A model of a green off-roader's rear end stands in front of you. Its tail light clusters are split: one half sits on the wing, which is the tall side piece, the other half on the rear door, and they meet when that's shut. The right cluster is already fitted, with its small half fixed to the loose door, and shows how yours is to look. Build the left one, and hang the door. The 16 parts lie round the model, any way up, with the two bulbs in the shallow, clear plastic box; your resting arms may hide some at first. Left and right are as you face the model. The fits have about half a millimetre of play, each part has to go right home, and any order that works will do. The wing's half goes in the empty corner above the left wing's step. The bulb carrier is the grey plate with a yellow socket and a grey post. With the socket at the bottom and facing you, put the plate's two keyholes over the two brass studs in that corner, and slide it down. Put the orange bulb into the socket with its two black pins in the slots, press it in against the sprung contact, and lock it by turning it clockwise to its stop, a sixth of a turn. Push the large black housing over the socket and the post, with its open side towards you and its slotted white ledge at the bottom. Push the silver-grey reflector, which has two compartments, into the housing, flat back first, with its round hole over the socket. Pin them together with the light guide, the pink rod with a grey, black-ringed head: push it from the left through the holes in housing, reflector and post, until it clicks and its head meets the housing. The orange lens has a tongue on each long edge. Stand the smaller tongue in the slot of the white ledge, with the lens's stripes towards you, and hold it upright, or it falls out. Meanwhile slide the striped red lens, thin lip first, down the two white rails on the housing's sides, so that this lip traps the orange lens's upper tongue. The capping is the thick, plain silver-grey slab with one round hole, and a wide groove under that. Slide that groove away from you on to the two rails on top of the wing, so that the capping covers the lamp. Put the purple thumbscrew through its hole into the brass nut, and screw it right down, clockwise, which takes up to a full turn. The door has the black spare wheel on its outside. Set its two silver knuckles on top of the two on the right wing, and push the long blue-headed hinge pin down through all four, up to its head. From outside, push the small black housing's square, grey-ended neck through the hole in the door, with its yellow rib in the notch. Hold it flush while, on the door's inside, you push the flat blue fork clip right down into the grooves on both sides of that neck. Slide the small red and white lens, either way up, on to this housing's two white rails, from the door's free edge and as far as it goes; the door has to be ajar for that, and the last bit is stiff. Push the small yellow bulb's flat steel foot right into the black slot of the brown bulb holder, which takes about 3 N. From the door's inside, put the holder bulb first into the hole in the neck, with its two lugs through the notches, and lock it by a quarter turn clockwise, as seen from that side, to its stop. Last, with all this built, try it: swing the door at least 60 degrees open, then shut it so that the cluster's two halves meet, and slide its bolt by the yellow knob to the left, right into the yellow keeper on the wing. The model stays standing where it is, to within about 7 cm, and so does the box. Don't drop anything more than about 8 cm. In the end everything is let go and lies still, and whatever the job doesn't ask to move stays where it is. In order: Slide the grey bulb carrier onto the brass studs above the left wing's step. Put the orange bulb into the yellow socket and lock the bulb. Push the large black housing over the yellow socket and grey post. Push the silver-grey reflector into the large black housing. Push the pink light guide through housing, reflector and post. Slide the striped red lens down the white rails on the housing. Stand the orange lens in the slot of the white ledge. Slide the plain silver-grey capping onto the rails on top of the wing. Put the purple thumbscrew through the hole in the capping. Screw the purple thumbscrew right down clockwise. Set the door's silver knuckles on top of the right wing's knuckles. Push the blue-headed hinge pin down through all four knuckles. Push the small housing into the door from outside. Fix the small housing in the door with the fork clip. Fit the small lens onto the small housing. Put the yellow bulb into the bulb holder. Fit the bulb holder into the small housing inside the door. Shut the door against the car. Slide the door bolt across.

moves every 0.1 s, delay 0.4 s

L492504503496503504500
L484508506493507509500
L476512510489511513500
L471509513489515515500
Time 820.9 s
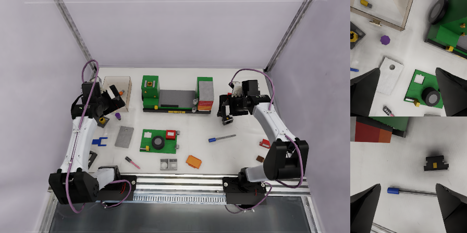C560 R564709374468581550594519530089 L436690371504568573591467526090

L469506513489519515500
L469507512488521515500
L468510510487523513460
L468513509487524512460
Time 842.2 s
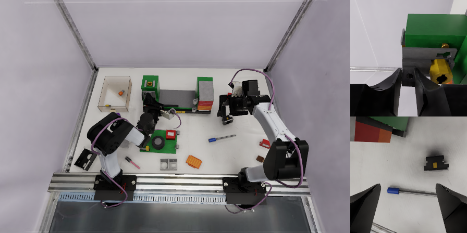C560 R564709374468581550594519530089 L467702397515501599498600499020

hold
hold
L501499501
L501499503
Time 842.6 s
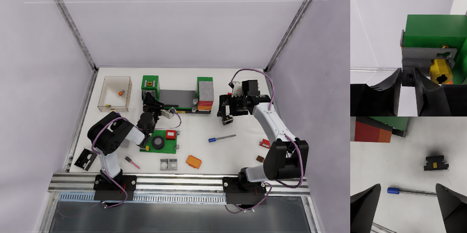C560 R564709374468581550594519530089 L467703397516501599498600499020

L501499504
L500500506
L499502506
L498503506
L499503506
L499502507
L499501509
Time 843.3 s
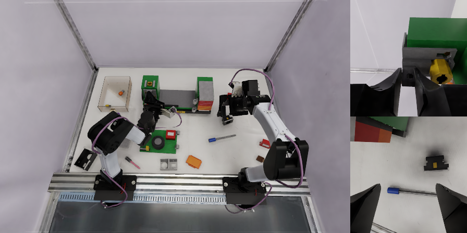C560 R564709374468581550594519530089 L468702399516500599498600500020

L499500510
L499500510
L498500509
L498499508
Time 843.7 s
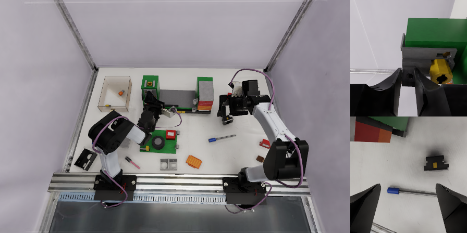C560 R564709374468581550594519530089 L468702399517501599498600499020

L498499508
L498499508
L498499508
L498499508
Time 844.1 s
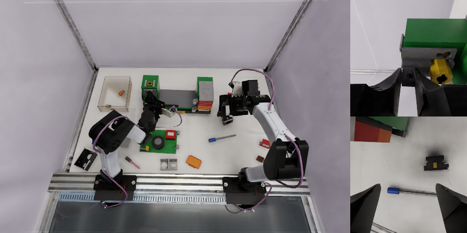C560 R564709374468581550594519530089 L468703399517501599497600499020

L498499508
L498499508
L498499508
L498499508
L498499508
L498499508
L497499509500500501490
L496499510500500502490
L497498510501500503490
L498496509502500503490
L500495508502500501490
L501494508502501499490
L499496508501501496490
L499498508500501494490
L497500508499501493490
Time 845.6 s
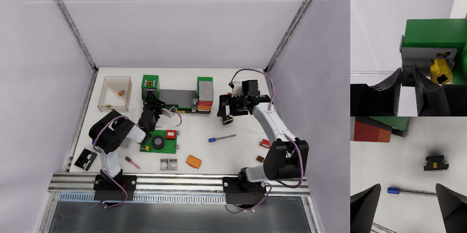C560 R564709374468581550594519530089 L468703400517502598495600499020

L496502508499501492490
L495502508499500493490
L494503508499499494490
L494501507500499497490
L495499507500498500490
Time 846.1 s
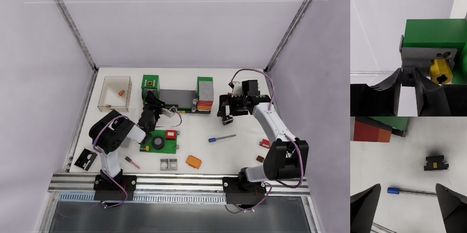C560 R564709374468581550594519530089 L468703400517502598496600499020

L497498507501499501490
L499497506501500502490
L499497506
L499498506501500500490
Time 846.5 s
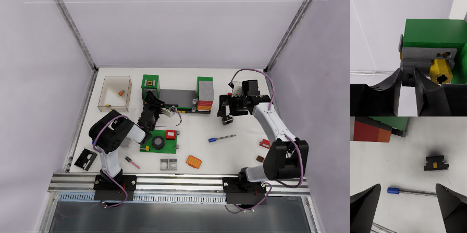C560 R564709374468581550594519530089 L468703400518502598499600499020

L498498506
L498498506
L498497506
L498497506
L498497506
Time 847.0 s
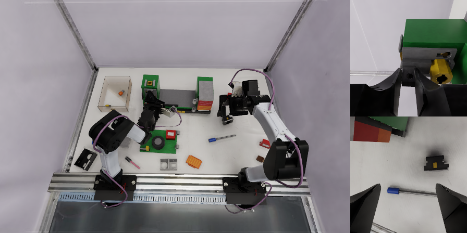C560 R564709374468581550594519530089 L468703400518502598497600499020

L498498506
L498497506
L498497506
L498497506
L498498506
L498498506
L498497506
L498497506
L495496509501499501490
L492496511502498502490
L495493510503499502490
L497490510504499502490
L499490508503500500490
L501491507503501499490
L500495508501501496490
L499499508500501495490
L496502508499500494490
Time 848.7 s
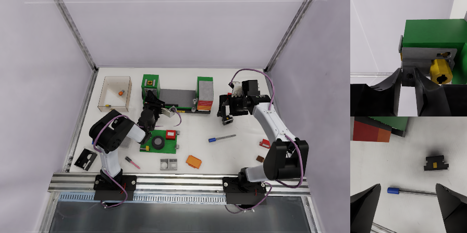C560 R564709374468581550594519530089 L468703401519502598495600499020

L494505508497500492490
L492504508498499493490
L490503508498497495490
L491499507500497498490
L492495507502497500490
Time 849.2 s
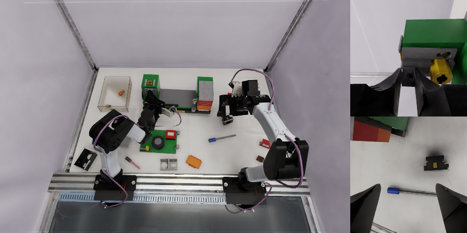C560 R564709374468581550594519530089 L468703401519502598497600499020

L495495506502498501490
L498495506502499502490
L498495506
L497496506501499500490
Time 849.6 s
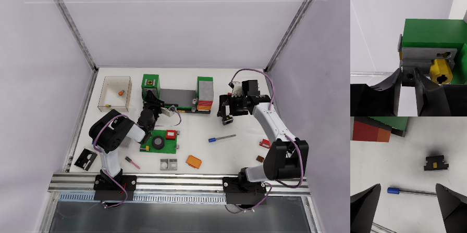C560 R564709374468581550594519530089 L468704401519502598499600498020

L497496506
L497496506
L497496506
L497496506
L497496506
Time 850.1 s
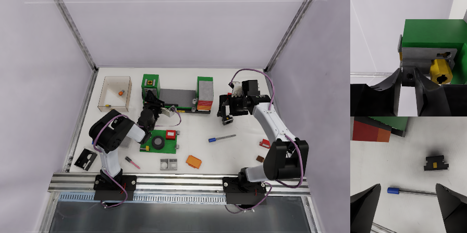C560 R564709374468581550594519530089 L468704401519502598497600498020

L497496506
L497496506
L497496506
L497496506
L497496506
L497496506
L497496506
L497496506
L496496500
L496496493
L494495485
L492495476
L489494470
L490489469503498498490
L491485475504497497490
L492487487504497497490
L492489497504497497490
L493491502503497497490
L494491502503498497490
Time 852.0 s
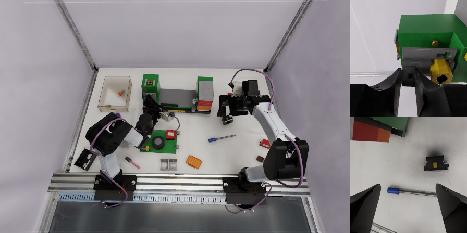C560 R564709374468581550594519530089 L467705394520505598496600496020

L496492504503498498490
L496493507503498498490
L497494509502498498490
L498497508
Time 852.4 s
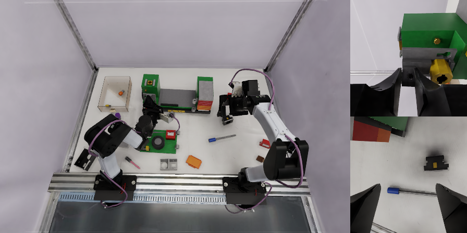C560 R564709374468581550594519530089 L467704393520504598496600497020

L499498505
L499500502
L498501501
L498500501
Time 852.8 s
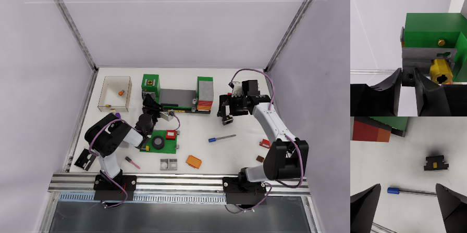C560 R564709374468581550594519530089 L467702396518502598498600499020

L498500501
L498500500
L498500500
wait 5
L500499503
L500499506
L501499506
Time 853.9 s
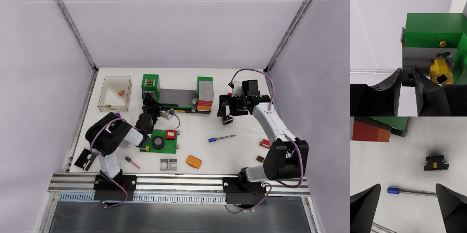C560 R564709374468581550594519530089 L466703396518502598498600498020

L502498507
L503498508501502499490
L503499507
L502499505
L503498502
L503497501
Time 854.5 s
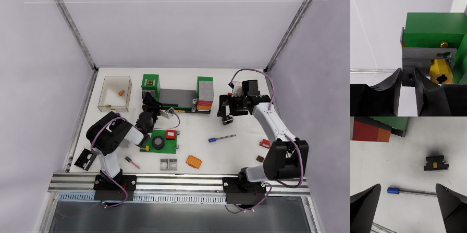C560 R564709374468581550594519530089 L466703398518501598498600499020

L503497501
L503497501
L502497501
L501498500
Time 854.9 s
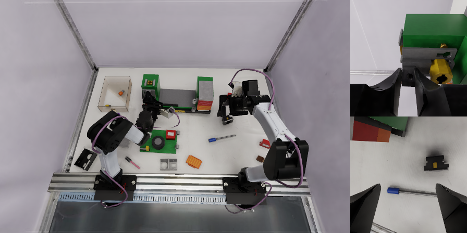C560 R564709374468581550594519530089 L466703399518502598498600499020

hold
hold
hold
L500500501
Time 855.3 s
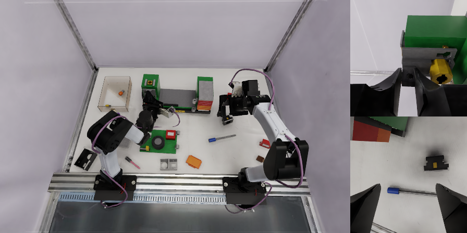C560 R564709374468581550594519530089 L467703400519501598498600499020

L501500503
L501499504
L501500506
L500502506
L499504507
L499504507
L499503508
L499503509
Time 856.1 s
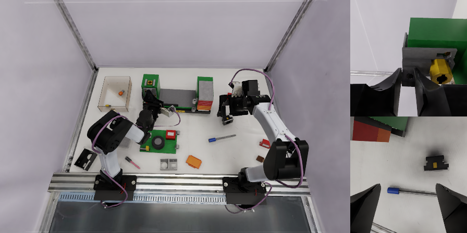C560 R564709374468581550594519530089 L467701401520500598499600500020

L499503511
L499503511
L499502510
L498501509
L498501509
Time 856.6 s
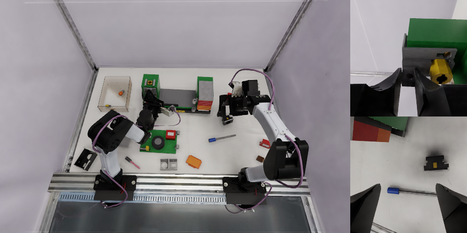C560 R564709374468581550594519530089 L468702401520500598499600500020

L498501509
L498501509
L498501509
L498501508
L498501509
L498501509
L498501509
L498501509
L498501509
L497502509499499503490
L496504510499498504490
L496502510499498505490
L496500510500498506490
L497497510501498504490
L498496509501499502490
L498496509501500500490
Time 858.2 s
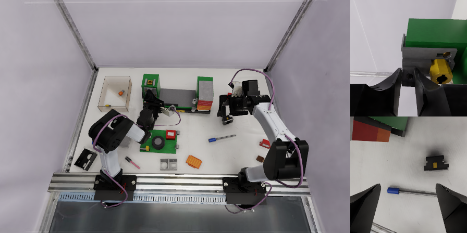C560 R564709374468581550594519530089 L468702402520500598499600500020

L499497509500500497490
L498499509499501496490
L498502509499501494490
L497503508498500496490
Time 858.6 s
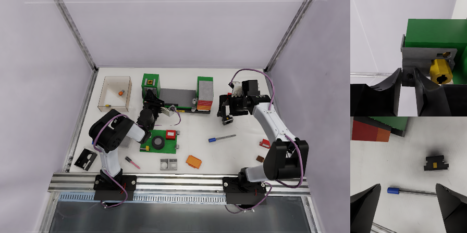C560 R564709374468581550594519530089 L468702402520500598497600500020

L496505508498500498490
L496504508498499501490
L495503508499498504490
L497501507499498505490
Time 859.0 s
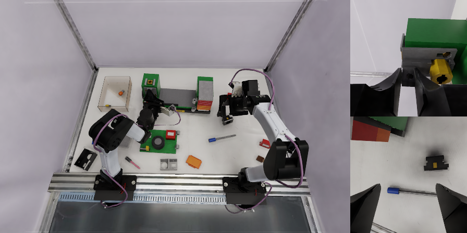C560 R564709374468581550594519530089 L468703402520500598501600499020

L499500507500499506490
L499500507500499504490
L499499507500499503490
L498500507
L498500507
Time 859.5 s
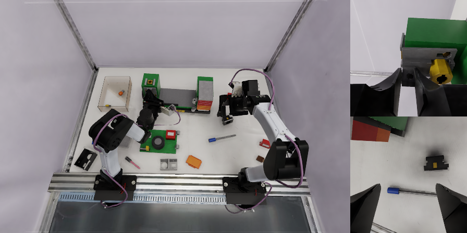C560 R564709374468581550594519530089 L467703402520500598501600499020

L498499507500499503490
L498500507500499503490
L498500507500499503490
L498499507500499503490
L498499507500499503490
L498499507500499503490
L498500507500499503490
L498499507500499503490
L498500507500499503490
L498499507500499503490
L498499507
L496500509500498505490
L494500511500497507490
L495497511501498507490
L496493510503498506490
L498492509503499504490
L500491509503500502490
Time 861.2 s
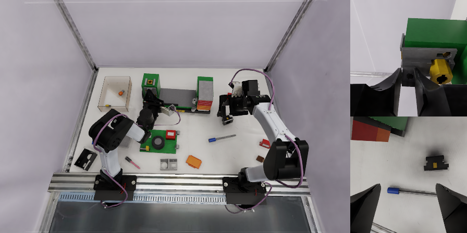C560 R564709374468581550594519530089 L468703402520500598500600499020

L500494509502501499490
L501497508500501497490
L499501508499501496490
L497505508497501495490
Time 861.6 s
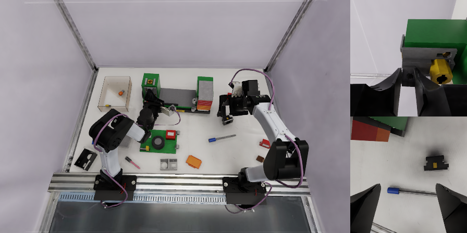C560 R564709374468581550594519530089 L468703402521501598497600500020

L495506508497499497490
L493507508497498498490
L492504508498497502490
L492501508500496504490
L494499508500497505490
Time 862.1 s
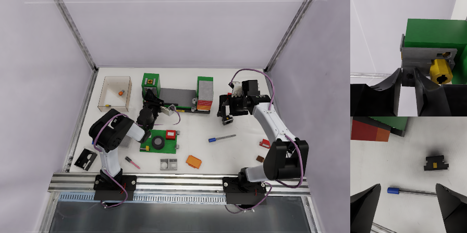C560 R564709374468581550594519530089 L468703403521501598500600499020

L497498508501498505490
L497498508501498505490
L497498508501499504490
L498498508
L497498507
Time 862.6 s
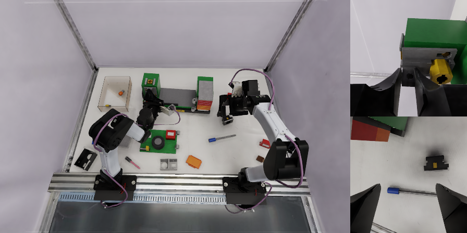C560 R564709374468581550594519530089 L468703403521501598501600499020

L497498508
L497499508
L497498508
L497498508
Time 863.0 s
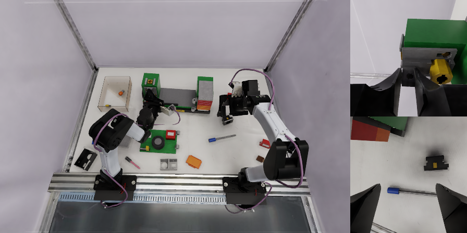C560 R564709374468581550594519530089 L468703403521501598500600499020

L497498508
L497499508
L497498507
L497498507
L497498508
L497499508
L497498508
L497498508
L496498500500499501490
L495497493500499500490
L493497485500498501490
L492497477501498503490
L490496470501497503490
L491492470502497502490
L492490475503497502490
L493491488503497501490
L494494498502497501490
L495496503501498502490
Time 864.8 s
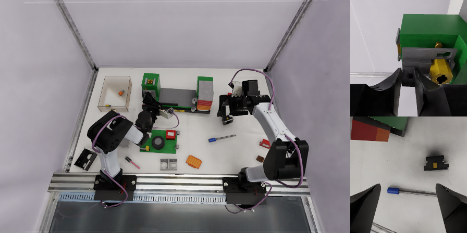C560 R564709374468581550594519530089 L466705398521503598498600498020

L496497503501498502490
L498497505
L498498507
L499500509
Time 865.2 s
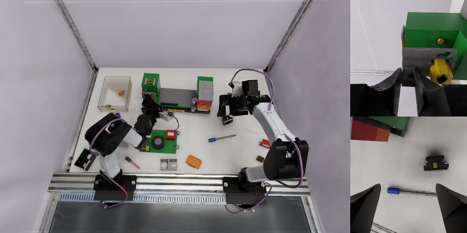C560 R564709374468581550594519530089 L466703395521501598499600499020

L499503509
L499505506498499503490
L499504503498500503490
L499504502498500503490
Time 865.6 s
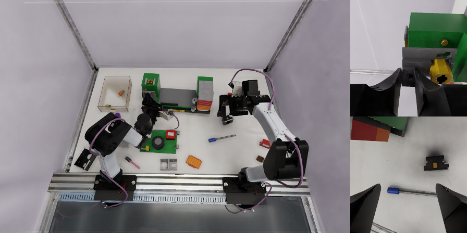C560 R564709374468581550594519530089 L466701396520499598500600501020

L499504501498500503490
L499503501499500503490
L499503501499499503490
L499503501
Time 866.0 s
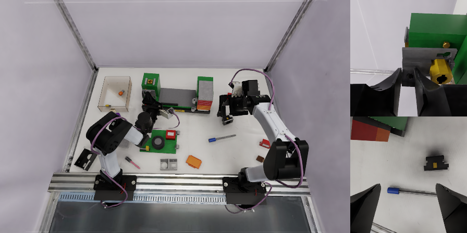C560 R564709374468581550594519530089 L466702398520499598500600501020

L499503501
L499502501
L499502500
hold
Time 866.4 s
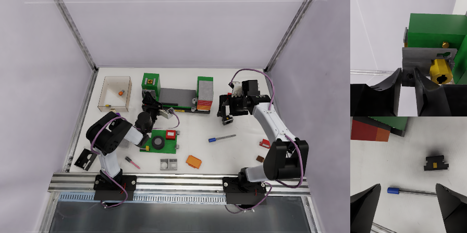C560 R564709374468581550594519530089 L466702398520500598499600500020

hold
hold
L500501503
L500500506
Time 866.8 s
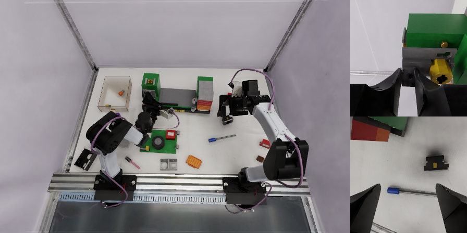C560 R564709374468581550594519530089 L466702398520500598498600500020

L501499506
L500499507
L500500507
L501501506
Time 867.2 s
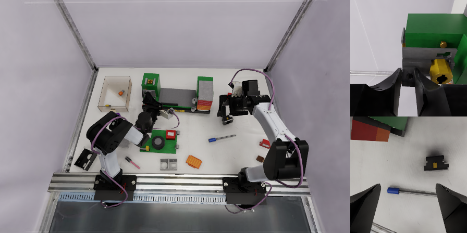C560 R564709374468581550594519530089 L467703398520501598497600500020

L501501504
L501501502
hold
hold
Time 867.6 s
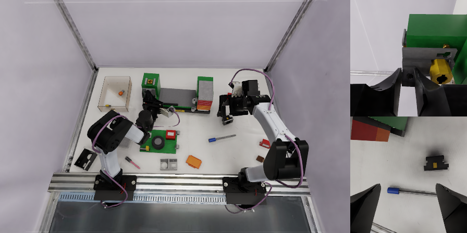C560 R564709374468581550594519530089 L466702400519500598498600500020

hold
L502500500
L502500500
hold
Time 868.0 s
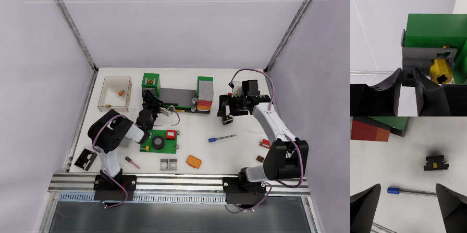C560 R564709374468581550594519530089 L466702401518501598497600500020

hold
hold
hold
hold
L500500502
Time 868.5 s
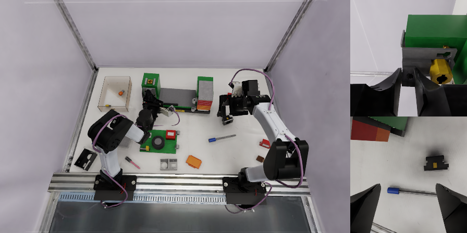C560 R564709374468581550594519530089 L467702401519501598497600500020

L500500503
L500500505
L500501505
L500501505
L500502505
L501502506
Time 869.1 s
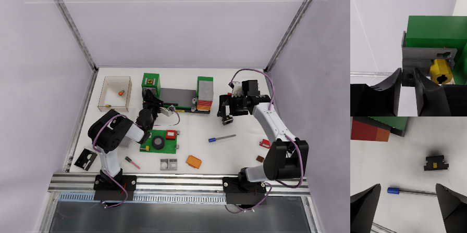C560 R564709374468581550594519530089 L467702402520500598498600500020

L501502507
L501501509499501499490
L501499508
L501499504
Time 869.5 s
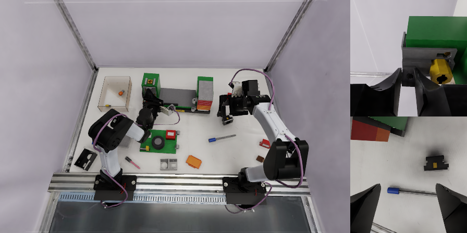C560 R564709374468581550594519530089 L467702403519500598498600500020

L501499502
L501499502
L501499502
L501499502
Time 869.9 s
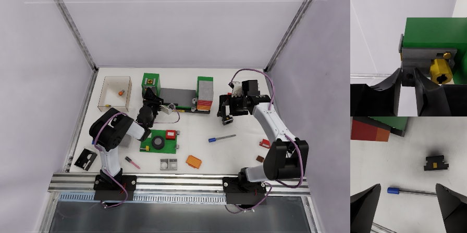C560 R564709374468581550594519530089 L467703405520501598497600499020

L501499502
L501499502
L501499502
L501499502
L501499502
L501499501
L501499501
L501499502
L501501501
L501503500
L501503500500501500514
L501503500
L500502500
L500503499500500500493
L500504500499500500491
L500503500499500500492
L500500499
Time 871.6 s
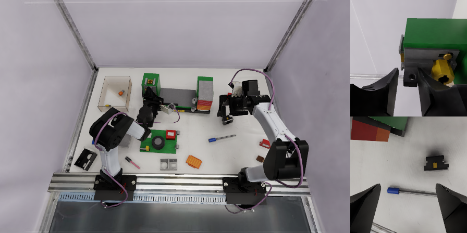C560 R564709374468581550594519530089 L467703405520501598498600500032

hold
hold
L500503499
L499506499
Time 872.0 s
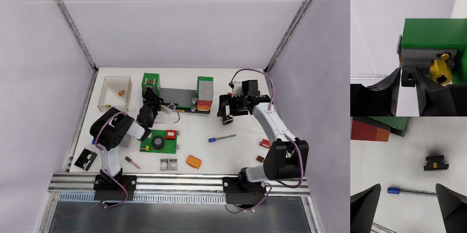C560 R564709374468581550594519530089 L467704405520501598497600499024

L499506499
L499509499
L500512499
L500513499
L500512499
L500513499497501502500
L500513499497501502500
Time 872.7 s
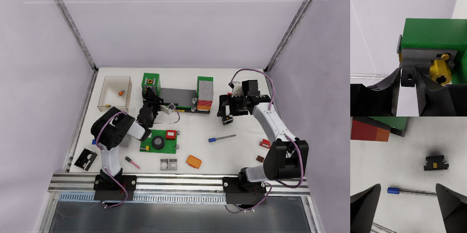C560 R564709374468581550594519530089 L467704405520500598498600500023

L500513499497501502500
L500513499496501502500
L500513499496501502500
L500513499496501502500
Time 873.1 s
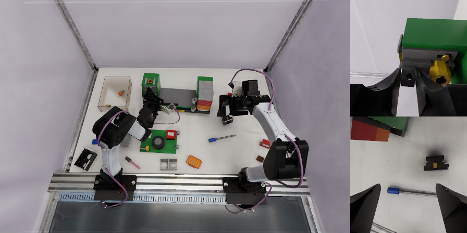C560 R564709374468581550594519530089 L467704405520498598499600502024

L500513499496501502500
L500513499496501502500
L500513499496501502500
L500513499496501502500
L500513499496501502500
L500513499496501502500
L500506500498500501500
L499500500500500500500
L499500500500500500505
L499500500500500500505
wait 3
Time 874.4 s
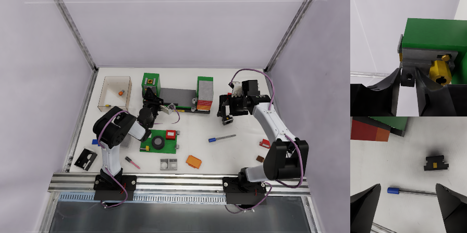C560 R564709374468581550594519530089 L467704405520497598500600503024

hold
L499498496
L499494492501499500500
L498495488
L497496484
L495496483
L495495483
L496494485502499499500
L496494486
